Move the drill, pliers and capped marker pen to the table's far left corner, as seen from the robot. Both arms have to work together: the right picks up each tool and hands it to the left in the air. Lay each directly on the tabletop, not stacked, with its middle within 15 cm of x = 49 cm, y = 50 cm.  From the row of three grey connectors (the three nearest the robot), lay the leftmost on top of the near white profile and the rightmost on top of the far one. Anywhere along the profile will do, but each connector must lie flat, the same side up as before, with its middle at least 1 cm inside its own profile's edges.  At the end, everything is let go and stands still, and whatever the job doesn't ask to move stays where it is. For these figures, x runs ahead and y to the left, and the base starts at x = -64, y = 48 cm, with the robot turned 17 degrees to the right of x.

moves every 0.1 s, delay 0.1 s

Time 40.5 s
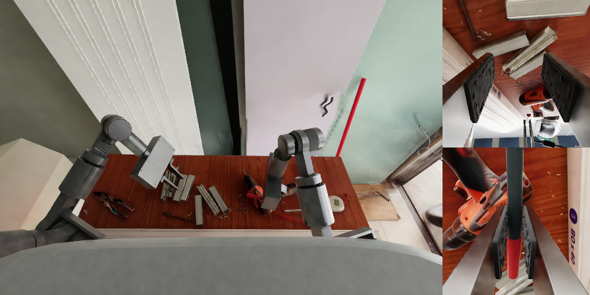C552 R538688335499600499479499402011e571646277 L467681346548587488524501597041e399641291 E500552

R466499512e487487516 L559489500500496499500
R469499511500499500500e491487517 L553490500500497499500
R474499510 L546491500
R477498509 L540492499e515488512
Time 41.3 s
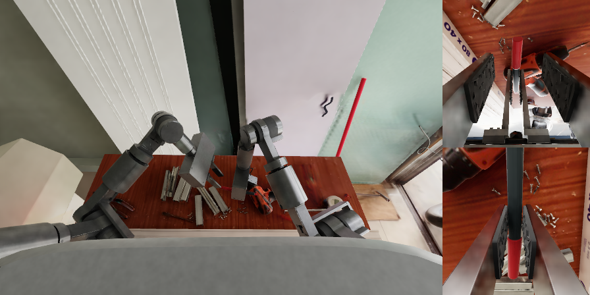C552 R517687342499600499481499402011e561637286 L501675346549586489520500598041e418636297 E500552

L500500500
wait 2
L504509499
L508519498
L509522497
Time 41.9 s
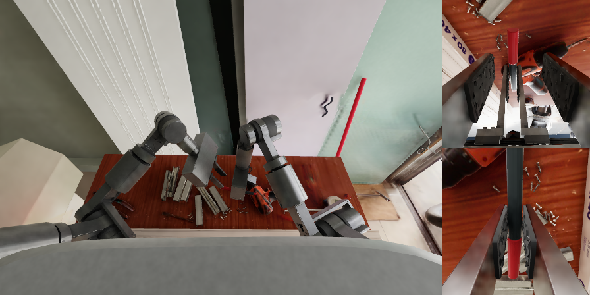C552 R517687342499600499481499402011e562637286 L502679347549587490520500598041e418636297 E500552

L509523497e490500502
L507519498e487498506
L504515498
L502507499500500500460
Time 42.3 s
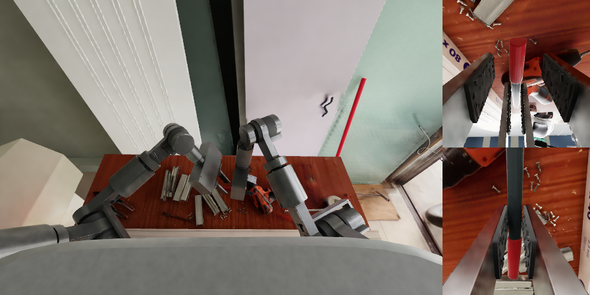C552 R517687342499600499481499402011e562637287 L506687345549586490520500598040e417637297 E500552

L501503499500500500460
L501501499500500500480e492496507
L500500500500500500486e492496507
L499500500500500501486
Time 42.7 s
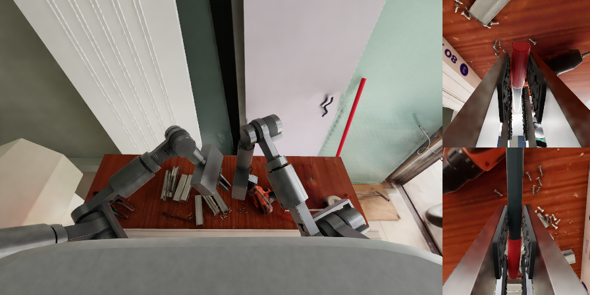C552 R518687342500600499480499402011e562637287 L507688345550586490520500598014e416637297 E500552

L500499500500500500486
hold
hold
R500498500500500500521
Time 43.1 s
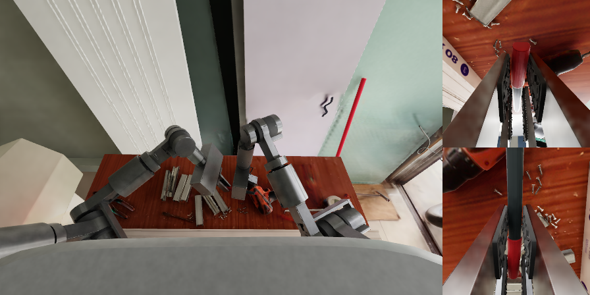C552 R518687342500600499480499402011e562637287 L507688345549586490520500598014e415636298 E500552

R500497500500500500521
R501495500500499500507 L500498500
R503494499e510499508 L500498500e491494508
R506490499e513499510 L487499504e481495509
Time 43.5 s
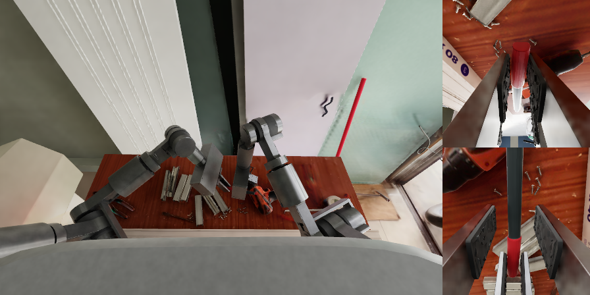C552 R517686341499600499481499402032e563637288 L507688345549586490520500598014e413636298 E500552

R508487499 L474500508
R511483499 L461500512
R513481498 L450500516
R520483500 L441501518500495501490
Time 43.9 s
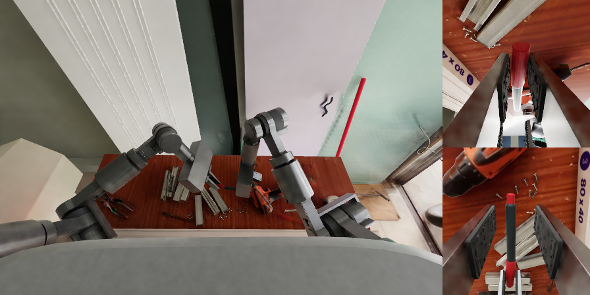C552 R522679341500600499481499402032e568637291 L491689350549586490520500598014e401636299 E500552

R527485502e523500512 L436501519500490501490
R532492505500495501500e532502512 L435501520500487500490
R536498508500490501500 L437501520500486500490
R539501509500488501540 L437501519500487500490e466503484
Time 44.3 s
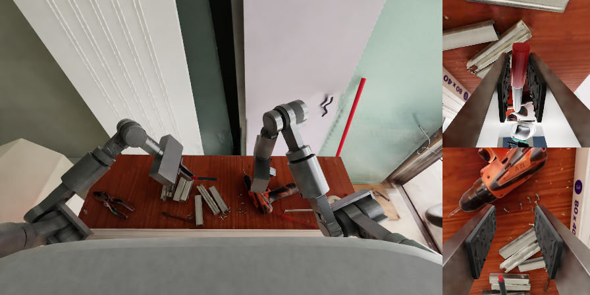C552 R535676343499600499489499401032e578638295 L463689359549587499503499600014e384637295 E500552

R537502508500486502540 L436501519500487500490e469502484
R536502508500486503526 L437500520499486500490
R536502508500486502505 L437500520499486500490
R534502508500488502500 L437500520500487500490
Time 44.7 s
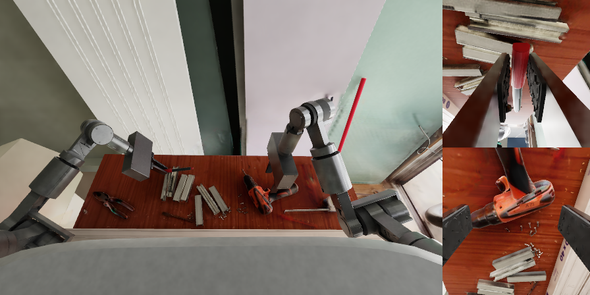C552 R551677347495600498511499401077e592639297 L435689367549587509482500598014e371637289 E500552

R531502507499489502500 L437500519500487500490
R529503506499489501500 L438499520500486500490e480496491
R526503506500490501500 L438499521500486500490e484495493
R523506505500491502500 L439499520500487499490
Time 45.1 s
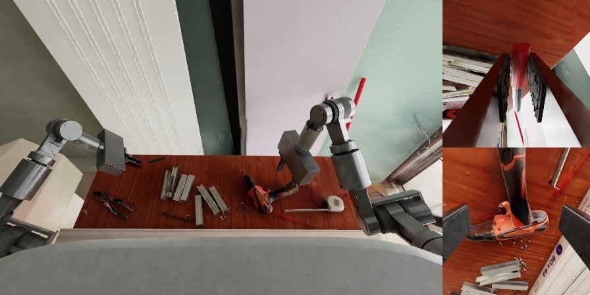C552 R563678350493600497529499404077e604639298 L408690375546587519463500593014e361635285 E500552

R520509504500492502500 L441498520500487499490
R513512503500494501500e508503494 L448502518500492500490
R506514501500495500500e502504493 L455505516
R502514500 L469513512
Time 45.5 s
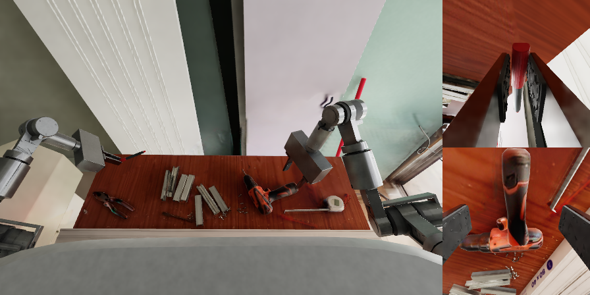C552 R569682352491600496538500408077e609639296 L384694380544587523453501588014e355632284 E500552

R501512500 L481521509e503496507
R501509500 L490520505e506500504
R500507500 L498515504
R500503500 L499507503
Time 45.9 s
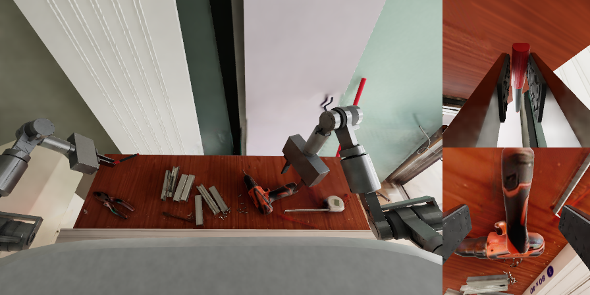C552 R568687352491599496539500408077e610640295 L378702382543587523452501588014e355630286 E500552

L500499503
L500497503
L500497502
L501497503
L500497503
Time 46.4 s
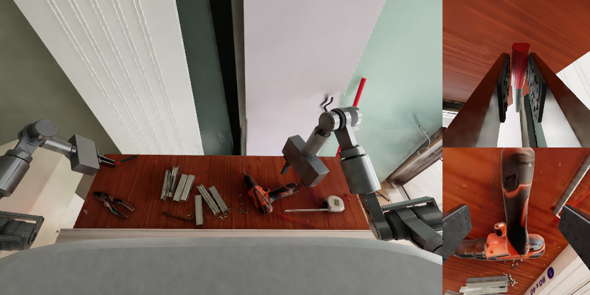C552 R568687352491599496539500408077e610641294 L378703382543587523452501588014e355630287 E500552

L500497501
hold
hold
hold
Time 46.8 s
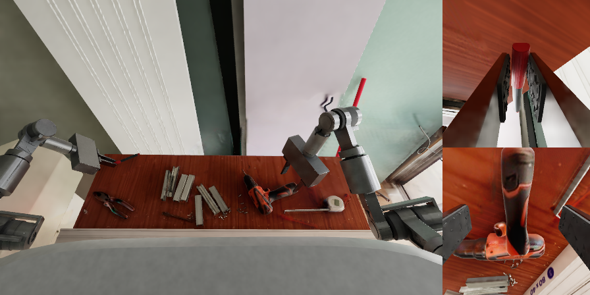C552 R568687352491599496539500408077e610641294 L378702383543587523452501588014e355630287 E500552

hold
R503511500498500506500 L500505500
R506522501495500511500 L500511500
R505531501493500515500 L500514500
R502536500493500518500 L500514500
R501533499495500512500 L501512500
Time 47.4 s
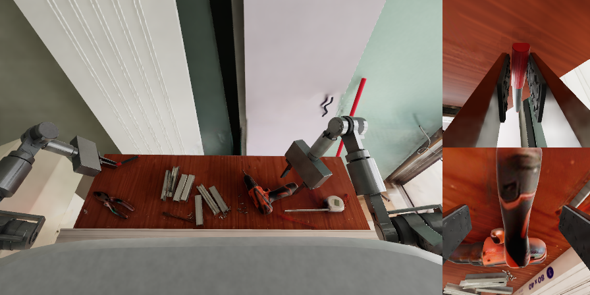C552 R570700353470594487540500408077e614642291 L377708382543587523452500588014e356630287 E500552

R500528500498500505500 L501510501
R500521500 L500508501
R500514500 L500506500
R500507500500500500460 L500503500500500500522
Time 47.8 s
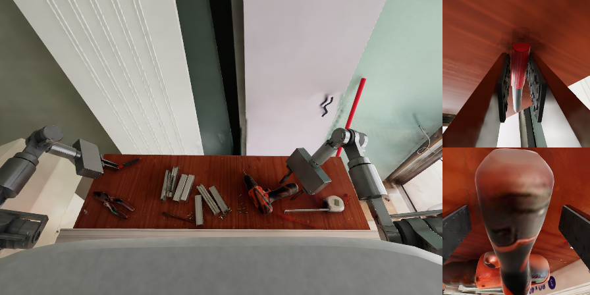C552 R571709353465593485540500408077e615643289 L377712382543587523452500588014e357630288 E500552

R500502500500500500460 L500501500500500500522
R500501500500500500460 L500500500500500500511
R500500500500500500460
R500499500500500500461
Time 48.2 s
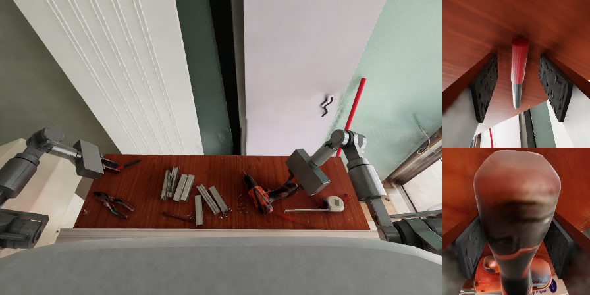C552 R571710353465593485540500408040e615643289 L377713382543587523452500588035e357630288 E500552

R500499500500500500461
R500492500500500500461 L495489498
R500485500 L490480495
R500476500 L490466489
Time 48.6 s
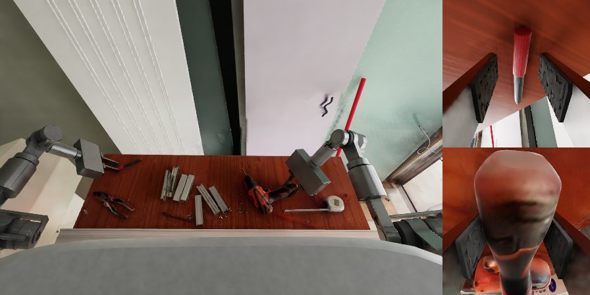C552 R571709351466593484540499408040e615643290 L377707383544587524452500588035e356630287 E500552

R499467501 L490454486501501501500
R491460501500506501490 L521463483500508504500
R483457500500511501490 L551474481500514507500
R466471498500513500490 L563481481500516507537
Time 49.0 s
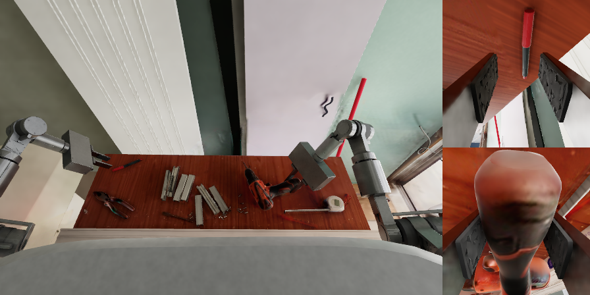C552 R568693352465593487531498405040e612643290 L385692376541589520461497592035e354631284 E500552

R453485497500514500490 L565484483499516507537e530509513
R446493496500513501490 L566484484499516507517e536508518
R446498497501513501490 L567483484500516507500
R446499497501514501490e455507486 L565483483500516507500
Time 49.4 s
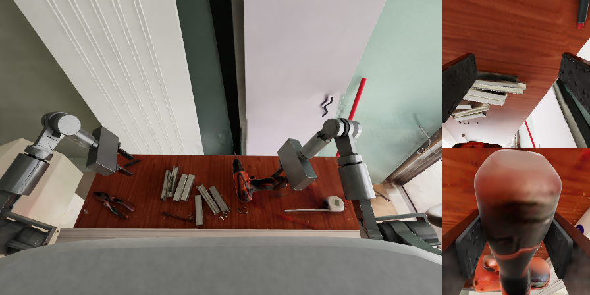C552 R547689350464593495509498400040e599645287 L413686368534594509485497599072e366634290 E500552

R446499496500514500490e453504486 L565484483500516507500
R445498496500514500490 L566483484500516507500
R445498497500514501490 L566483484500516507500e552494524
R449498497500513501490 L565483484500516508500e557492523
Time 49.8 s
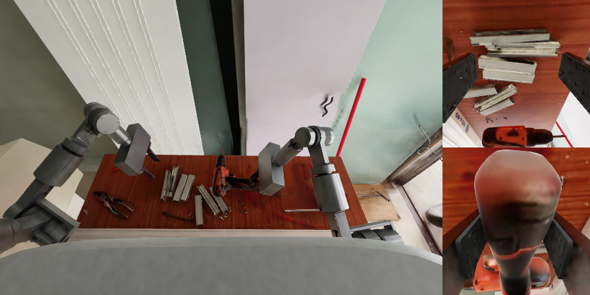C552 R524690348464593503486498401040e582647281 L441679361525597501509497600072e383632300 E500552

R452498497501512501490 L567482484500515507500
R456498497501510501490 L561484485499514506500
R460498497500509500490 L558485487499514506500
R466498498500507500490 L549487489500508504500
